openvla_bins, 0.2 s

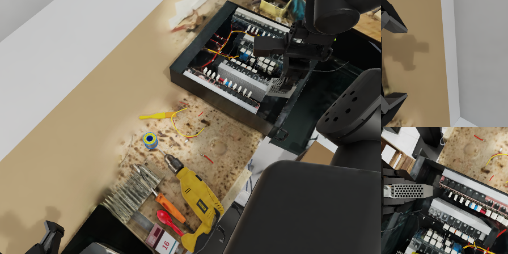R 288 -133 779, 1 43 90, 14 -89 43, 26. L -365 255 566, -61 -25 75, 66 -69 30, 107. Camera 819, 0 -43 -91

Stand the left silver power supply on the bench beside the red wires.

113 131 116 128 127 126 0 128 128 128 128 128 128 255
